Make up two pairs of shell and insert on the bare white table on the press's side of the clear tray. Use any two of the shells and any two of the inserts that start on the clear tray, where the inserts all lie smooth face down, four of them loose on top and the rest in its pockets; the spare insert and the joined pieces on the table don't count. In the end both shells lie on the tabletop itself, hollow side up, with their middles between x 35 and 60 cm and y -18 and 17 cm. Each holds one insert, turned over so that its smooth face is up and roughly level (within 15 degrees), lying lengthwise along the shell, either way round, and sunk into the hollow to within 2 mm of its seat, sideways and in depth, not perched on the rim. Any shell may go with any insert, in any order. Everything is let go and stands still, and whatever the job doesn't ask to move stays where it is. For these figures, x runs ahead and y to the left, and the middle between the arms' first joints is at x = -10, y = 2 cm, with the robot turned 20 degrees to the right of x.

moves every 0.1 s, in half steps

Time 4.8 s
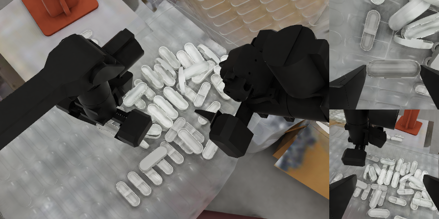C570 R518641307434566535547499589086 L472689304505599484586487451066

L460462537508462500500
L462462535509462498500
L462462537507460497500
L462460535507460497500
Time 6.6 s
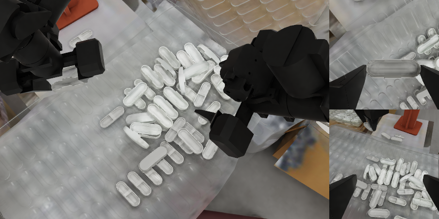C570 R518641307434566535547499589086 L452673325512599502597488521066

L462544560498448502500
L449556572497436504500
L438566577495428503500
L430570578497424504500
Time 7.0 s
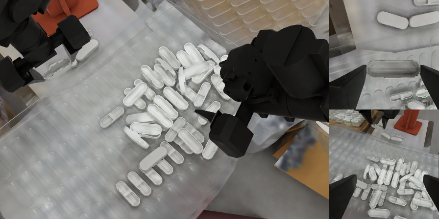C570 R518641307434566535547499589086 L440685339507600504578492562066

L422572574498422502500
L419572568498424502500
L426566555498430502500
L434556544500440502500
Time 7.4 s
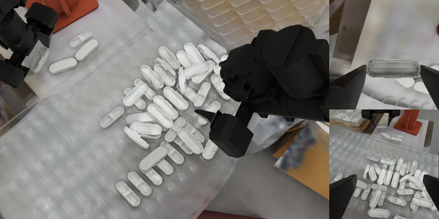C570 R518641307434566535547499589086 L424699351503600505538494592066

L449544533502456502500
L466526520500472500500
L486512507500488500500
hold
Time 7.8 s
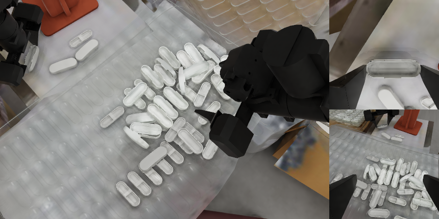C570 R518641307434566535547499589086 L418704354501600505522495597066

hold
hold
hold
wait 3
R500500500500500500460 L500504500
